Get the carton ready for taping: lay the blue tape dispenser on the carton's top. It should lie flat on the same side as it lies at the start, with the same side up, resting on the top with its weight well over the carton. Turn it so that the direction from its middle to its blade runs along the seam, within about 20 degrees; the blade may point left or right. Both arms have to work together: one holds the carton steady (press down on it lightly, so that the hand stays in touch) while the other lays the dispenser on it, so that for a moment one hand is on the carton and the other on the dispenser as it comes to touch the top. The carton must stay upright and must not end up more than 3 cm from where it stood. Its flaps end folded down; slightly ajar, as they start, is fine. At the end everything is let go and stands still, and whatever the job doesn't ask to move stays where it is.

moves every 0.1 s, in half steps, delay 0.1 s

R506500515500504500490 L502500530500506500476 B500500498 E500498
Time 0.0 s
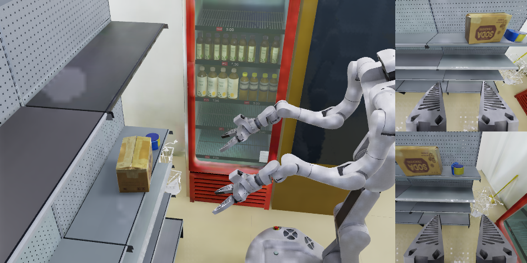C534 R533822691424564509511499599119e677765661 L519824574424564508511502599119e663765547 E500527

R512500529500508498489 L500500559500510498476
R518500542498512498483 L500500573500514498466
R520502544497512496490 L500500573500514498479
R522504544497512496495 L502502572498514498491
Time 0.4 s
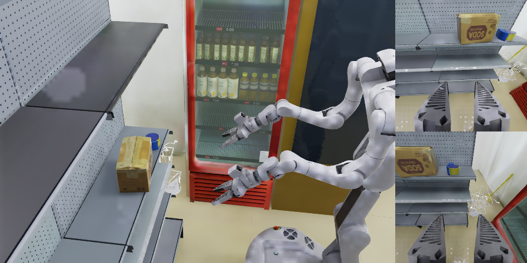C534 R536822698425565514518499598096e677765661 L519823587425565514520501598069e660764548 E500527

R513504524498508498500 L500502542498508498500
R512502527498508498489 L500500544500508498477
R517504538498512498489 L500500561500510498477
R520502548498514498495 L502498576500514498490
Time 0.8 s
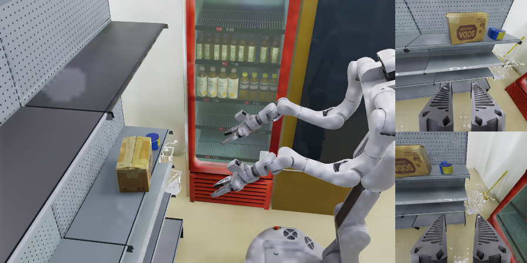C534 R538822705427566518524500597084e677765660 L519823599427565519527502596045e657763550 E500527

R514502526498508498500 L500500544500508498500
R516504528500508498500 L499492540500508498477
R519502538497512496500 L502484558500512498476
R522502547497514496500 L502476572500514498490
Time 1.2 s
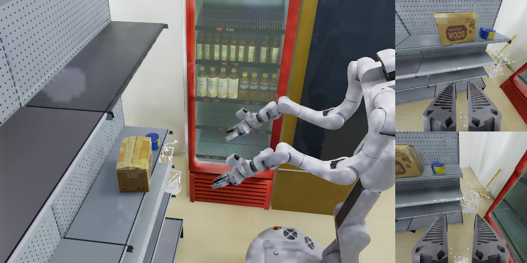C534 R541822710429567522530500595085e676764660 L520822608429566523533502595028e653762552 E500527

R518500546498512498500 L499468567498514498479
R516498544498512498500 L498462563498514498477
R516498546498514498500 L498456561500514500493
R508496527498508500500 L499472534500508500500
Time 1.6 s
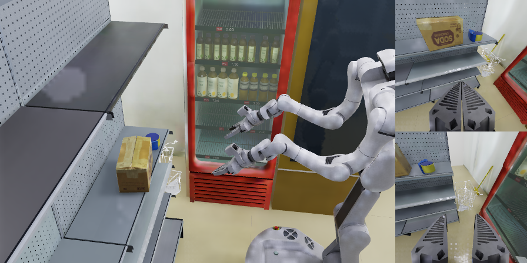C534 R545823721433569528539500592085e674764660 L520815623432567531543502590000e647759555 E500527

R510496527498508498500 L499472536500508500500
R515496538498512498500 L501462552500512498500
R516494546498514498500 L498452563500514498500
R510496527498508498500 L497470539500508498500
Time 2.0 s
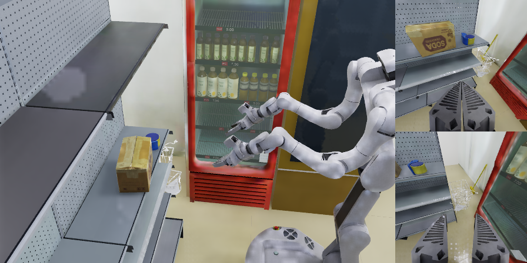C534 R548822728436570532546501589085e672763660 L520808632435567535549502587000e641756557 E500527

R510492527500508498500 L499472540500508498500
R515488538500512498500 L503466552500512498500
R516486546498514498500 L502454564500514498500
R508490529498508500500 L499470538500508500500
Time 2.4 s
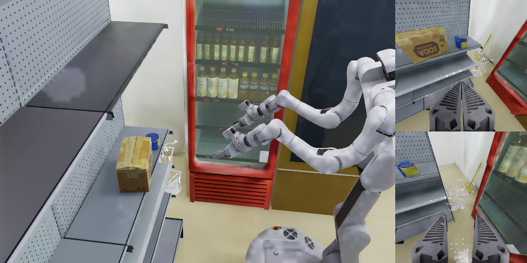C534 R551821734439571536552501586085e670762660 L520802641438568539555502583000e635752560 E500527

R508484527500508500500 L499470540500510500500
R515480536500512498500 L503466554500512498500
R518474544498514498500 L502454562500514498500
R508482527498508498500e485496512 L501470540500508498500
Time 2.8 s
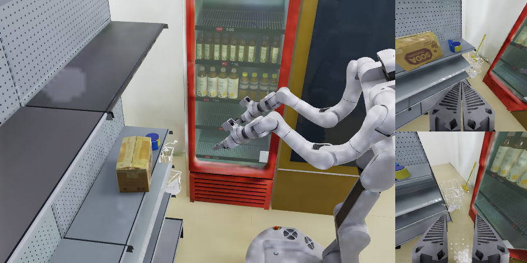C534 R553818741443572539558501582085e667761660 L520795650442568544562502579000e629747563 E500527

R507480525500508498500 L499470538500508498500
R513474535500512498500 L503464552500512498500
R513468539498514498500 L502452564502516498500
R507478523498508500500 L501470538500508498500
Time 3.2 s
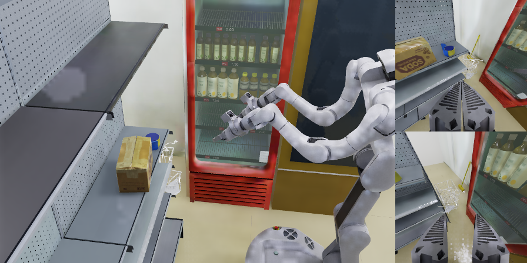C534 R556814747447573543563501577085e663759662 L520789660446569548567501574000e623741566 E500527

R507478523500508500500 L499470536500508500500
R512480529500510498500 L502468546500510498500
R510476529498510498500 L500462548500512498500
R507480523498508498500 L500466542500510500500
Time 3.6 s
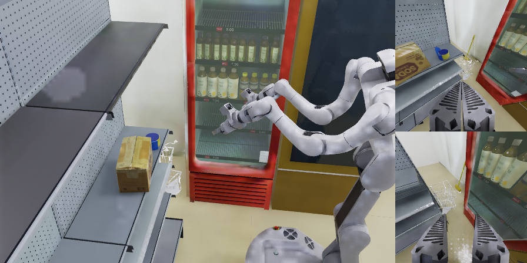C534 R557810751450574545568501574085e659758662 L521783667450570551572501570000e619734569 E500527

R506486515e493496511 L499478526
R506490511e497500510 L499482524500504500500
R508492513500504500500 L501484524500506500500e484474502
R508494513 L501482524e484474498
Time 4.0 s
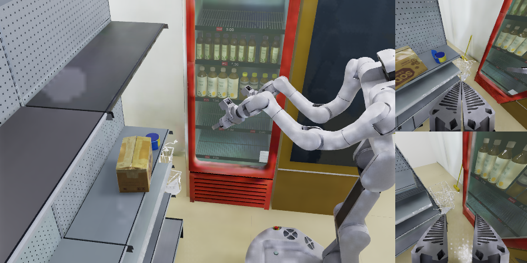C534 R558808753451574546569501572085e657756663 L521780672452570552574501567000e616729571 E500527

R503494510500504500500 L493484511
R505494509 L493488509500502500500
R505496507 L498490512
R505496507500504498500 L500488514
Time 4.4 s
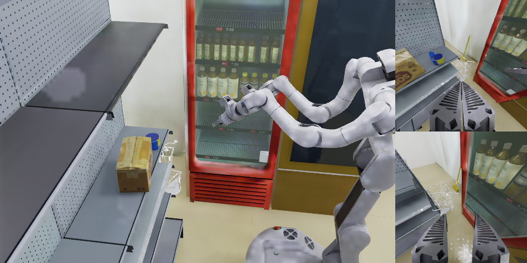C534 R558807754452574547570501571085e656756663 L520778674453571553575501566000e614725572 E500527

R505496509 L502490516502504500500
R503496506e500502514 L502490514
R505500505e504504516 L499492510
R507502507 L499496506
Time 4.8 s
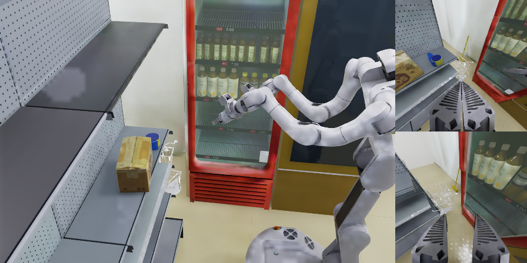C534 R558805756452574548572501570085e655755664 L521777676454570554576500565000e613724572 E500527

R504506499 L501496506e495492495
R504506497 L501496504e495492493
R504506497 L494498497
R502504500
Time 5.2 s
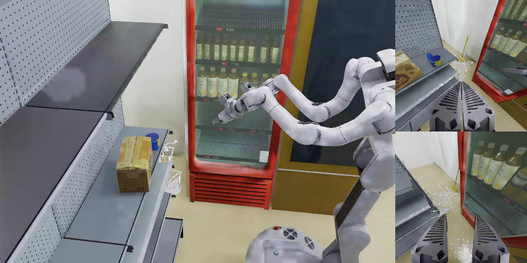C534 R559806756453574548572500570085e656756665 L521776677454570554576500565000e612723572 E500527

hold
B505499504
B510498508
B514498512
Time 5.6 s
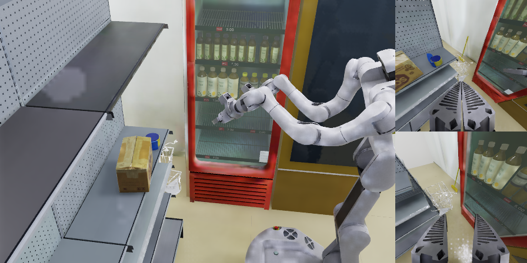C534 R559806756453574548572500570085e655756665 L521776677454570554576500565000e612723572 E500527

B518497513
B520496514
B521495515
B522495515
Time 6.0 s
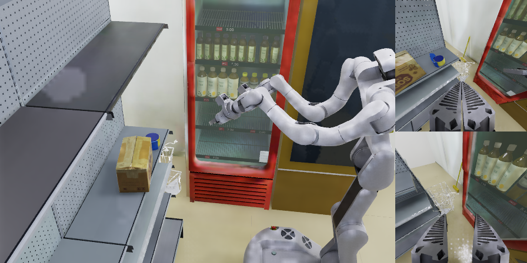C534 R552806754452574547570500572085e651756666 L516776674453570553575500566000e610723571 E500527

B522495515
B522495515
B522495515
B522495515
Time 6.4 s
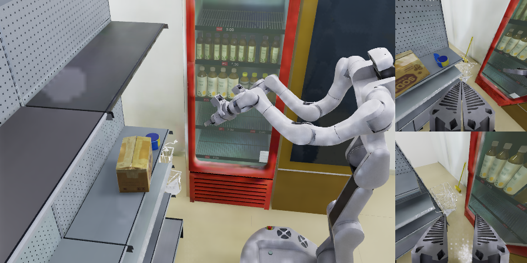C534 R542806752450574545567500574085e644756667 L509776671451570552572500569000e606723571 E500527

B522495514
B522495514
B521495514
B521495515
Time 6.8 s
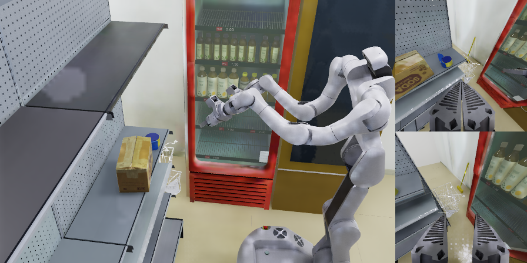C534 R534806750449574544565500576085e638756668 L502776668449570550570500571000e602723571 E500527

B521495515
B521495515
B522495515
B522495515
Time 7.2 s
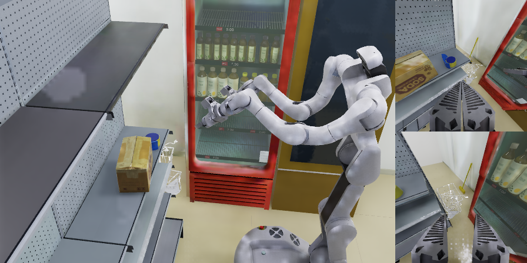C534 R525806748448574542563500578085e631756669 L496776665448570549568500573000e599723571 E500527

B522495515
B522495514
B521495514
B521495514
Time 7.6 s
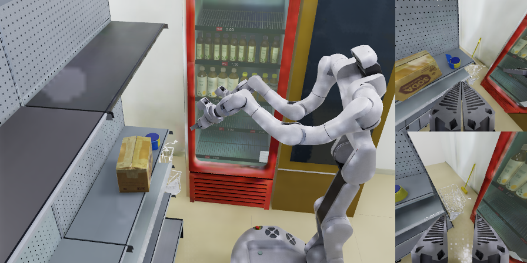C534 R516806745446574540561500580085e625756669 L490776661447570547566500575000e595723571 E500527

B521495515
B521495515
B522495515
B522494515
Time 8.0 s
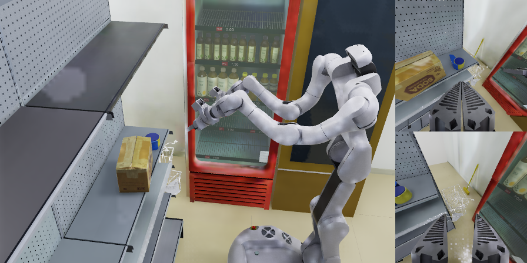C534 R508806742445574539558500581085e619756670 L484776658445570545564500577000e592723570 E500527

B522494515
B522494515
B521495515
B521495515
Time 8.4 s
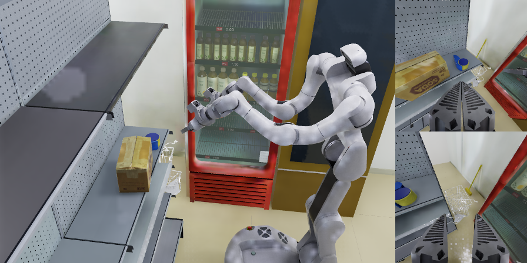C534 R499806739444574537556500583085e612756670 L478776654444570544561500579000e589723570 E500527

B521495514
B521495514
B522495514
B522495515
